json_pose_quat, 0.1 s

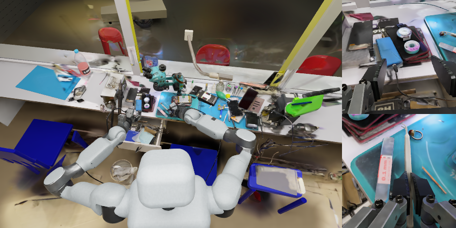R 688 0 27, 59 49 -64, 64 -77 1, 8. L 630 219 111, 83 -24 -50, -27 -96 1, 56. Camera -107 -18 1215, 54 0 -84, -3 -100 -2
{"right": {"position": [0.688, 0.000, 0.027], "rotation": [0.140, -0.851, -0.310, -0.399], "gripper": 0.008}, "left": {"position": [0.630, 0.219, 0.111], "rotation": [0.071, 0.860, -0.115, 0.493], "gripper": 0.056}}

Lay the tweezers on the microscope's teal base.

{"right": {"position": [0.687, 0.002, 0.020], "rotation": [0.140, -0.851, -0.312, -0.398], "gripper": 0.000}, "left": {"rotation": [0.071, 0.859, -0.116, 0.493], "gripper": 0.057}}
